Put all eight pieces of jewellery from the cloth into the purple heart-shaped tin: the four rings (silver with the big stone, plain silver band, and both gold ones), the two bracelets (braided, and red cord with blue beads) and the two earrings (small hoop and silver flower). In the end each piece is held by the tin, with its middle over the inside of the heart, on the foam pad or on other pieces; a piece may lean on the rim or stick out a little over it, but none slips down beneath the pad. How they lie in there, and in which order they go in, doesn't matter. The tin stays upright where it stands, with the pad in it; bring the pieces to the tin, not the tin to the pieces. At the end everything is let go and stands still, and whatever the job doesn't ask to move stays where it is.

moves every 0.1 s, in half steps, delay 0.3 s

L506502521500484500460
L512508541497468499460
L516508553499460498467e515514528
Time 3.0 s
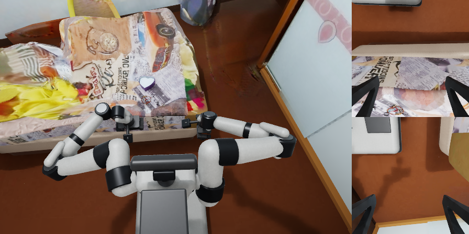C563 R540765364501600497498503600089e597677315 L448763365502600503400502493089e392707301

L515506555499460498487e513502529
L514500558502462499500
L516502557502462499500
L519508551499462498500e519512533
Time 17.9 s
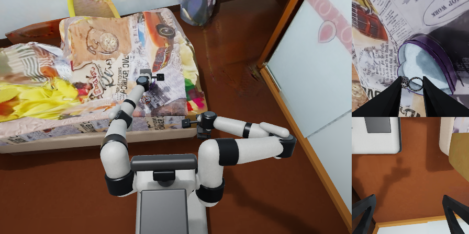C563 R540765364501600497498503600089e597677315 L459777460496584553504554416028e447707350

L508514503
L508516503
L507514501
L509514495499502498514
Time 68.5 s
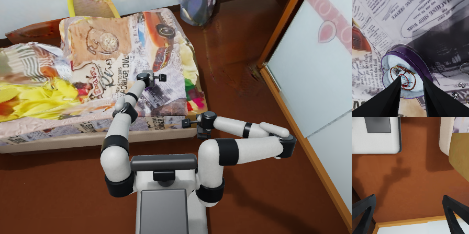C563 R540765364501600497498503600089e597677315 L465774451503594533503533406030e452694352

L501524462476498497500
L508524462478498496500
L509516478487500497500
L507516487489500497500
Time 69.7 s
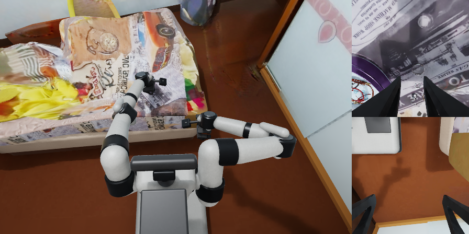C563 R540765364501600497498503600089e597677315 L466783437509600502505502400030e453697352

L510510493495502498500
L504506495
L501504497
hold
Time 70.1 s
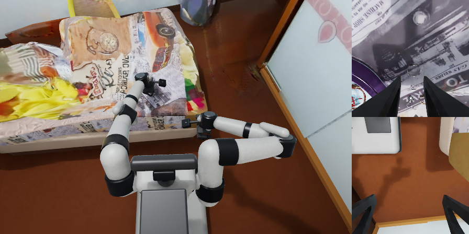C563 R540765364501600497498503600089e597677315 L466785436509600498505497400030e452700352

hold
hold
L504510498
L504520495
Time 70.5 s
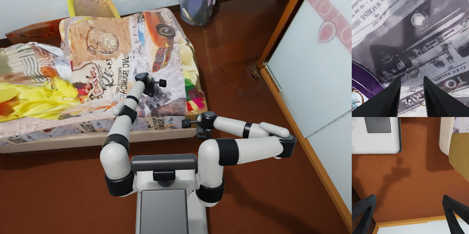C563 R540765364501600497498503600089e597677315 L467785436510599497505497400030e453702352

L504522495
L504518498
L505508502
L506504499
L506502499501500497484
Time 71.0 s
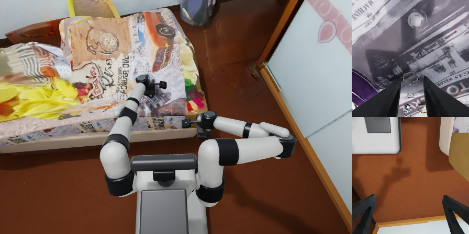C563 R540765364501600497498503600089e597677315 L466789435510600497505497400030e453704352

L504502500501500497484
L499500503502500499492
L498502501501500502495
L498502501500500500495
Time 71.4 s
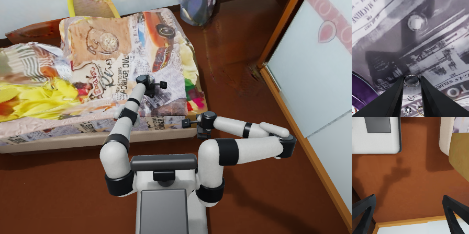C563 R540765364501600497498503600089e597677315 L468789435511599497504496400020e453705352

L500500500500500500495
L501494497500500500505
L500484500
L492468502
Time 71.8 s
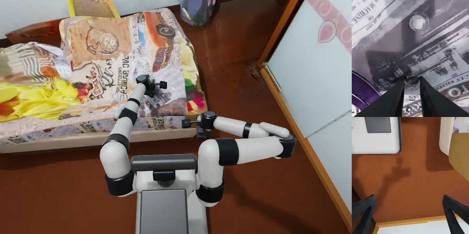C563 R540765364501600497498503600089e597677315 L467789436510599497504497400020e453704352

L485456506
L483444511
L486440512
L487462509e479486498
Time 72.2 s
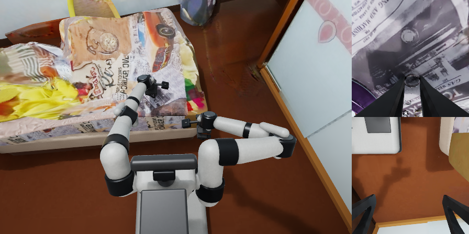C563 R540765364501600497498503600089e597677315 L470786434512599496502495400020e453700352

L487480509e479504498
L489498501
L494504496
L494502496
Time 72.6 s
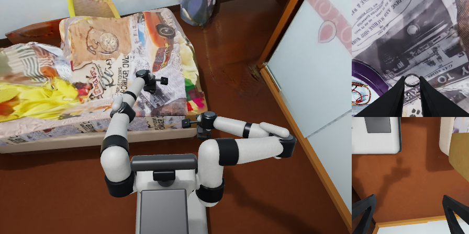C563 R540765364501600497498503600089e597677315 L469777436511599499503498400020e451695352

L495498498
L494498501
hold
hold
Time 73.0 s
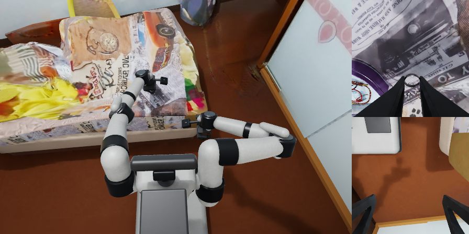C563 R540765364501600497498503600089e597677315 L468778435511599498503497400020e450695352

hold
hold
L498486519515498503500
L494476537530498507500
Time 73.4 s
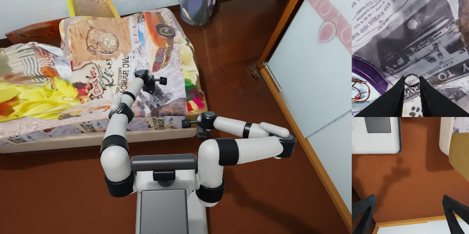C563 R540765364501600497498503600089e597677315 L468778435510599498504497400020e448695351

L490474550539498507500
L479478556539496507500
L479490551539496509500
L485496550539498509500
L491506547538500508500
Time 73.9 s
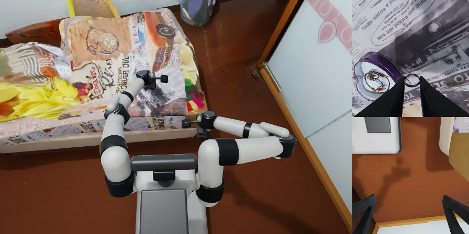C563 R540765364501600497498503600089e597677315 L467773444507597522505521402020e445695350

L488510547538498508500
L491516545535498507500
L496518540530498505500
L504518525521500502500
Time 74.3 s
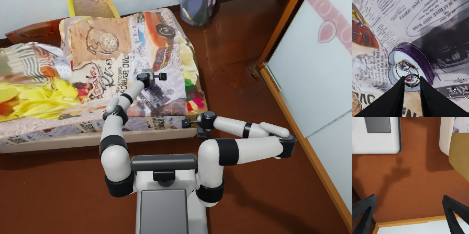C563 R540765364501600497498503600089e597677315 L464772455500588548504548412020e445698350

L509522513512502501500e521522502
L507522510
L504522507
L509520504
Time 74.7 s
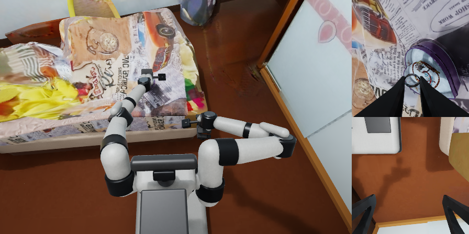C563 R540765364501600497498503600089e597677315 L462775461497579561503562421020e449702350

L513516503
L512516501
L506518499
L506518499
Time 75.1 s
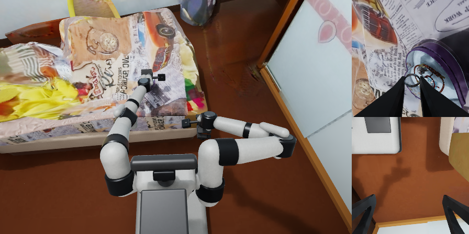C563 R540765364501600497498503600089e597677315 L462777463496578563503563422020e452705351

L512516501
L516508501
L515506499501502497514
L511502499502502499508
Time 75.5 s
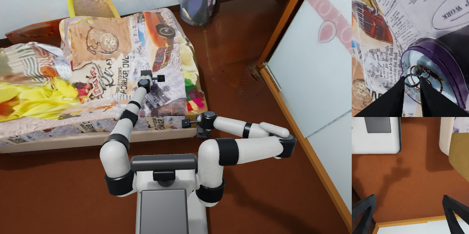C563 R540765364501600497498503600089e597677315 L460780463495579562504562422020e453708351

L509502500
L505500502
hold
L505498502
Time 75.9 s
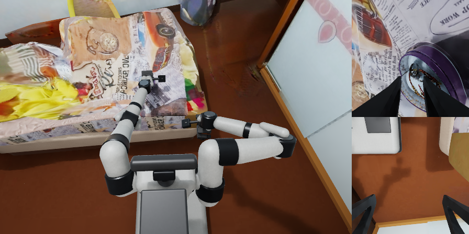C563 R540765364501600497498503600089e597677315 L462781463497579562503562421028e454710351

L505498502
L504498503
hold
hold
hold
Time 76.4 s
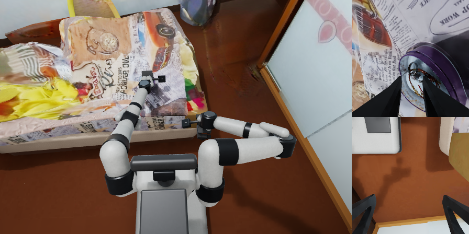C563 R540765364501600497498503600089e597677315 L462781463497578562503562422028e454710350

L498492501
L497484504
L495472507
L489464510
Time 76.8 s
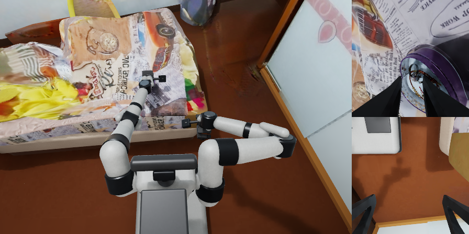C563 R540765364501600497498503600089e597677315 L463781463498578562504562422028e454709351

L481470485489496501492
L475472464479496498492
L460474457472496498500e444456492
L450478456470494499500e434476489
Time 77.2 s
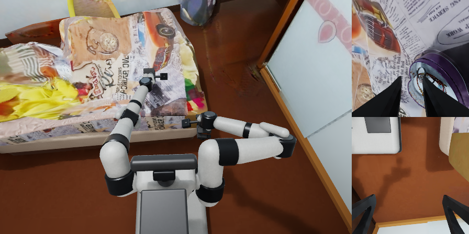C563 R540765364501600497498503600089e597677315 L467777462501580560503560420024e452704351

L462502448469498496500
L474514444466498495500
L477518447466498495500
L483516450468500494500
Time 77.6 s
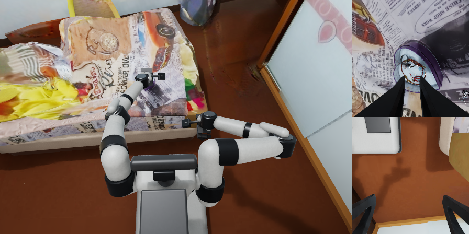C563 R540765364501600497498503600089e597677315 L462775452503591541506541409019e444697350

L487510471480500497500
L485514476483498497500
L485520472479498498500
L488520472480498497500
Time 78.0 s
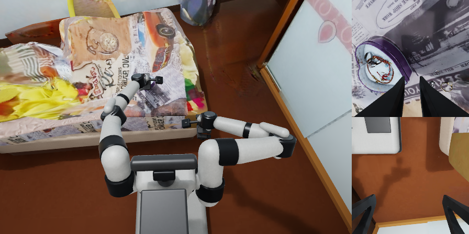C563 R540765364501600497498503600089e597677315 L461779443507597522506521403019e442696350

L501512484487500497500
L503516487488500499500
L499516489487500497500
L502520486487500497500
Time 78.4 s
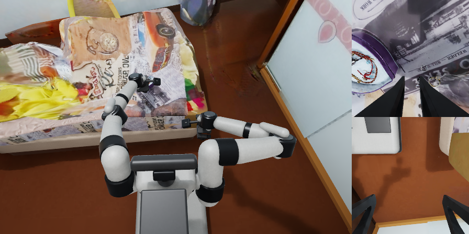C563 R540765364501600497498503600089e597677315 L458781439508599511507510401019e444696350

L502518486490500498500
L503516487490500498500
L500514491492500497500
L501514488493500499500
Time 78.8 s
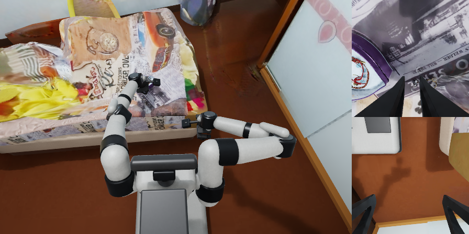C563 R540765364501600497498503600089e597677315 L458784437510599504507504400019e447698351

L502516486491500500500
L503510492493498499500
L502506495
L504504495
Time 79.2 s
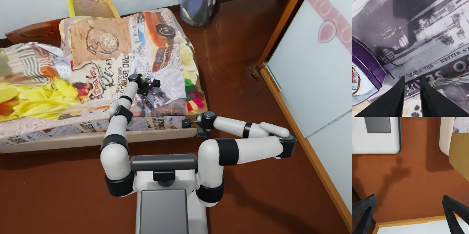C563 R540765364501600497498503600089e597677315 L457786436510599499508499400019e448700352

hold
hold
hold
hold
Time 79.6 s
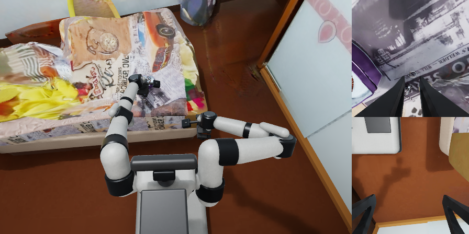C563 R540765364501600497498503600089e597677315 L457787435511599498508497400019e448702351

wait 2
L502506499
L503508496498502501500
L504510495
L505510497
L504510498
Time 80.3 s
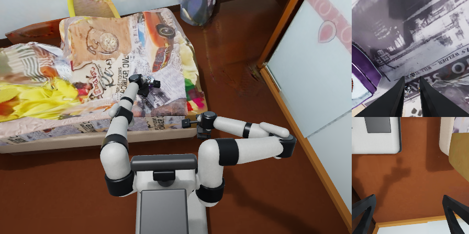C563 R540765364501600497498503600089e597677315 L458788435510599497508497400019e448702351

L504510498
L502508499
L502506499
L502506499
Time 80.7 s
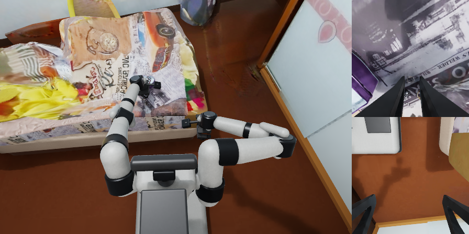C563 R540765364501600497498503600089e597677315 L458790435510599497508496400020e449704351

L501506497
L501506497
L501504497
hold
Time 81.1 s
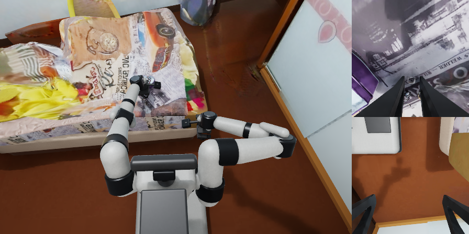C563 R540765364501600497498503600089e597677315 L458790435510599497508496400020e449705351

hold
hold
hold
L503502501
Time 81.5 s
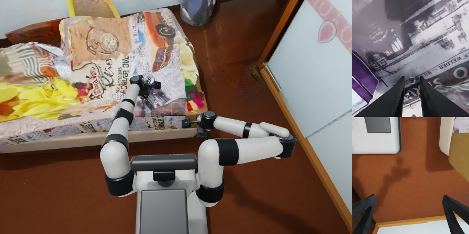C563 R540765364501600497498503600089e597677315 L458790435510599497508496400020e449705351

L503504501
L501506497498500501487
L501506497498500501487
L501506497500500500495
L499506498
L496502497
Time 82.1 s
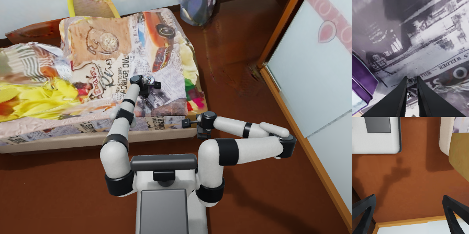C563 R540765364501600497498503600089e597677315 L459790435510599497507496400008e449706351

L498504496
L495494496
L496484497
L494468501
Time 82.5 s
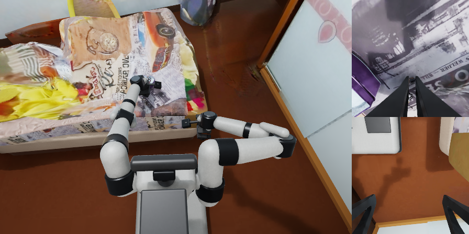C563 R540765364501600497498503600089e597677315 L459790436510599498507497400008e449705351

L490454507
L484440513
L482432518505496502500
L487450518505496502500
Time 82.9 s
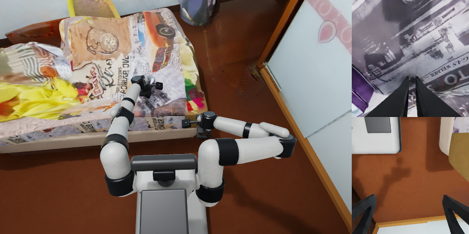C563 R540765364501600497498503600089e597677315 L462788432512599494505493400008e449701351

L486472516504498503500
L489488510
L494492505
L499492503
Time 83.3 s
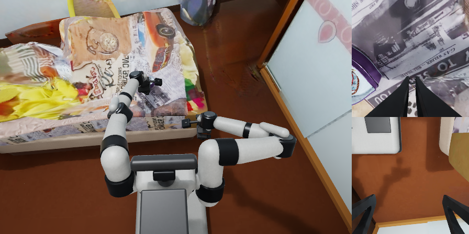C563 R540765364501600497498503600089e597677315 L460780434511599496507495400008e448695352

L500492504
L498492505
L498492505
L501496502
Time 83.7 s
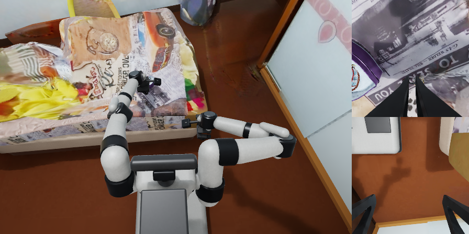C563 R540765364501600497498503600089e597677315 L459781434511599495507495400008e448695352

L501496502
hold
hold
hold
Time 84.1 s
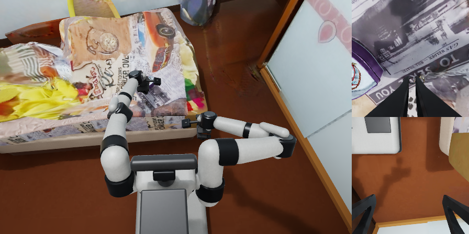C563 R540765364501600497498503600089e597677315 L459780435511599496507495400008e448695352

hold
L499484521518500504500
L498468539533500508500
L492462558539498511500
L485466568541498510500
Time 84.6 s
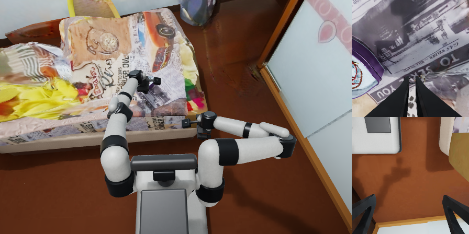C563 R540765364501600497498503600089e597677315 L460780435510599499506499400008e448693352

L490490564539500509500
L494504559537500510500
L500522549533500508500e517536503
L511528539528502506500e517540503
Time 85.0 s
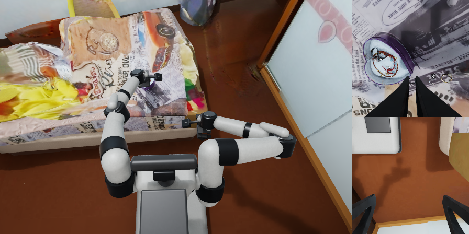C563 R540765364501600497498503600089e597677315 L458772448503596528505528404008e447692351

L509530527522500504500
L506532512513500503500
L507530505
L504526503
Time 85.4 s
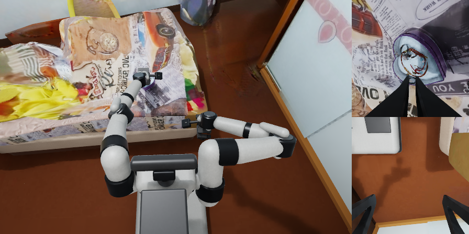C563 R540765364501600497498503600089e597677315 L458775458498588548504548413008e450697352

L506526499
L507526496
L511518499
L512514501
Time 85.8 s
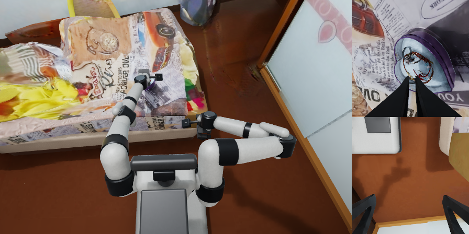C563 R540765364501600497498503600089e597677315 L456779459496587550504550414008e451702352

L510512502
L509514500502500499500
L509512500
L507508501502502499511
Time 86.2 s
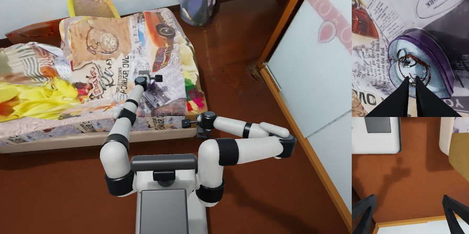C563 R540765364501600497498503600089e597677315 L457782460496587550504550414008e452706351

L507502501502502499511
L505500502500500500507
hold
hold
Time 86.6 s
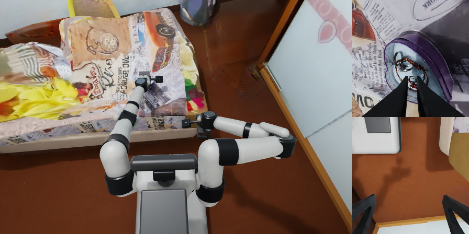C563 R540765364501600497498503600089e597677315 L458783459497587550504550414018e452708351

L505504497
L504502498
hold
hold
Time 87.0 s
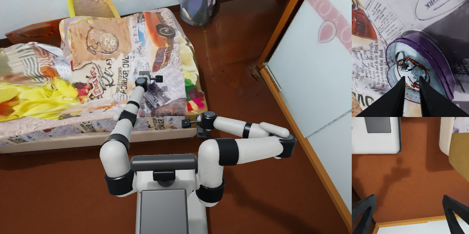C563 R540765364501600497498503600089e597677315 L458783460497586550504550414018e452709351

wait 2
L499488503
L499476507
L497460513
L492454511
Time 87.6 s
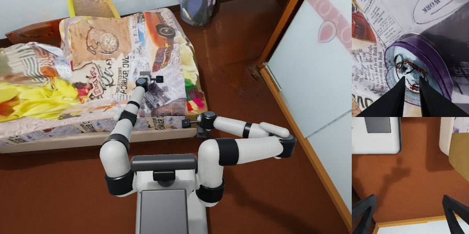C563 R540765364501600497498503600089e597677315 L459783459498587550504550413018e452708351

L483462480487500502500
L472468449474500502500
L454478441469498505500e440464488
L447488444469496505500e429494485
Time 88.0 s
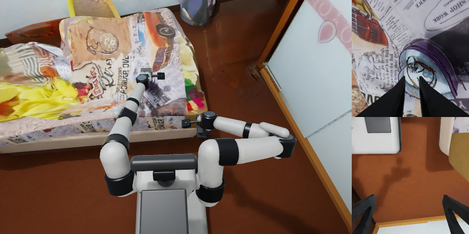C563 R540765364501600497498503600089e597677315 L463777459501588547502547412018e450702351

L463508458479498502500
L473532456477498503500
L485528458476500501500
L488528459476502501500
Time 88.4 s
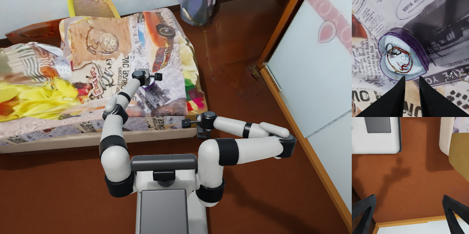C563 R540765364501600497498503600089e597677315 L456775448498596528501528404018e443695350

L494516476485502501500
L499518485489500501500
L500522487487500500500
L501524484486500498500
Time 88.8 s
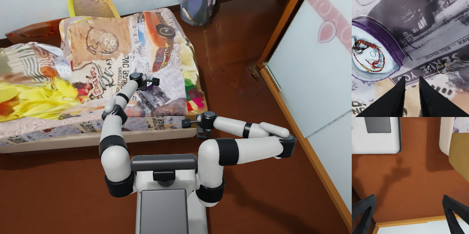C563 R540765364501600497498503600089e597677315 L453780441497599514501514401018e444696350

L503522485488502499500
L505518488491502500500
L503516489493500499500
L501516488493500499500
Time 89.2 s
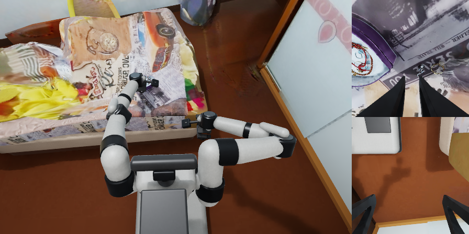C563 R540765364501600497498503600089e597677315 L452783439497600507501507400018e447697351

L499514489493500499500
L502514490493500499500
L504514491493502499500
L508508494
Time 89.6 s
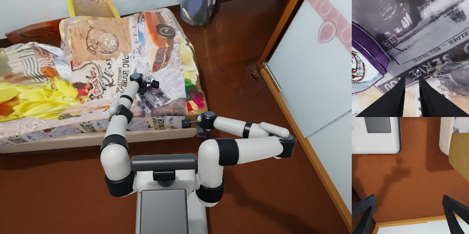C563 R540765364501600497498503600089e597677315 L451785438497600503501503400018e448699352

L507504496
L504500500
L503500501
L504500498
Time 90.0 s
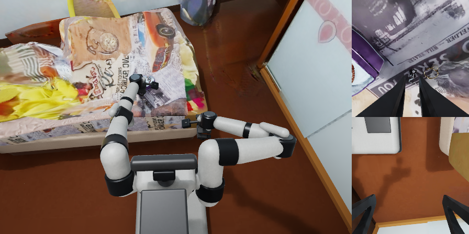C563 R540765364501600497498503600089e597677315 L451787436497600500501500400018e448702351

L505500497
hold
L497496504
hold
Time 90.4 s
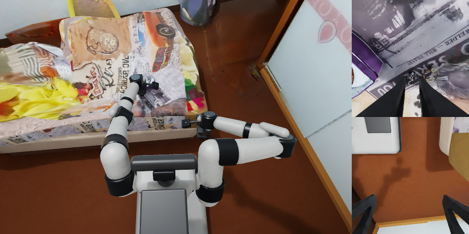C563 R540765364501600497498503600089e597677315 L452788436497600499500499400018e448702351

hold
hold
hold
L501510497
